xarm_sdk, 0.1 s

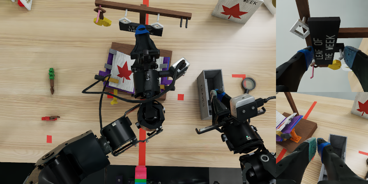R 276 -177 181, 87 32 -38, 32 -95 -7, 0. L 400 4 238, 99 11 -1, -1 0 -100, 46. Camera 132 7 822, 22 0 -98, 1 -100 0
right.set_servo_cartesian([275.5, -177.3, 180.5, -169.4, -67.1, 8.8])
right.set_gripper_position(0)
left.set_servo_cartesian([400.2, 4.0, 238.4, -90.6, 0.1, -83.6])
left.set_gripper_position(415)

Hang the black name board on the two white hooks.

left.set_servo_cartesian([400.6, 4.2, 239.5, -91.1, 0.5, -83.5])
left.set_gripper_position(16)
